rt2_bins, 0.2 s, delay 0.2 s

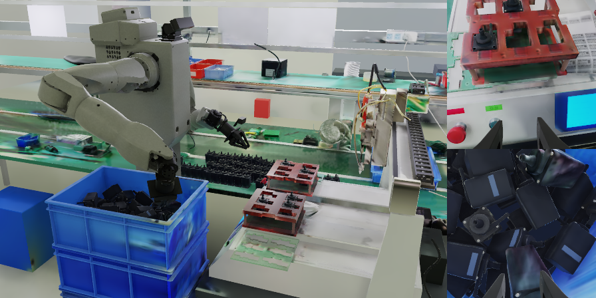R 345 -594 365, -31 39 -87, 78 62 0, 27. L 422 84 347, 83 -11 -55, -13 -99 1, 27. Camera 972 -1714 1017, -33 88 -34, 94 35 0

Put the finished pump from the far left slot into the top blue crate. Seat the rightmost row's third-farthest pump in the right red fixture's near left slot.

0 138 137 152 129 126 124 175 117 151 121 128 131 143 176
